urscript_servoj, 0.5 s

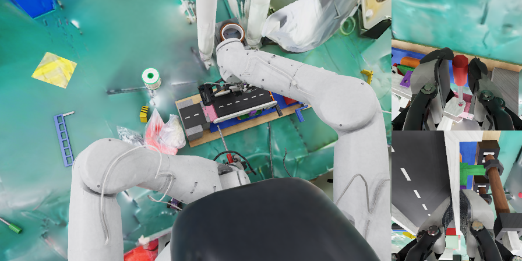R joints 16 -73 -42 -64 -11 -46 54, 506 -200 124, 0 -15 -99, 100 8 -1, 7. L joints -10 -98 31 -106 64 -35 -47, 252 -117 116, 29 -24 -93, -6 96 -27, 16. Camera 193 25 1044, 21 -5 -98, -25 -97 0
servoj([0.2817, -1.2682, -0.7264, -1.1205, -0.1927, -0.7979, 0.9496]) # right
rq_move(240) # right
servoj([-0.1813, -1.7171, 0.5343, -1.8456, 1.1154, -0.6162, -0.8180]) # left
rq_move(222) # left

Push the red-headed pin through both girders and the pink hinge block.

servoj([0.2764, -1.2785, -0.7254, -1.1038, -0.1809, -0.8095, 0.9633]) # right
rq_move(255) # right
servoj([-0.1852, -1.7067, 0.5371, -1.8274, 1.1379, -0.6253, -0.7844]) # left
rq_move(236) # left
